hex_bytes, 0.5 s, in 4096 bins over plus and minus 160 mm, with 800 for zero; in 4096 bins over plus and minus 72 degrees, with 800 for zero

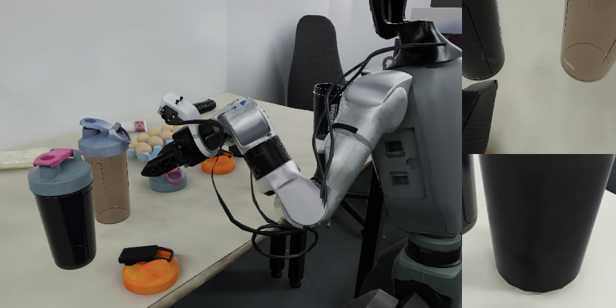R 423 353 1077, -38 5 92, 92 0 38, 82. L -130 262 614, -86 49 15, 18 0 98, 62. Camera 411, 0 37 93, 100 0 0

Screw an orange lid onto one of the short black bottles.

80080080080080080000040345073088E73F7B2476
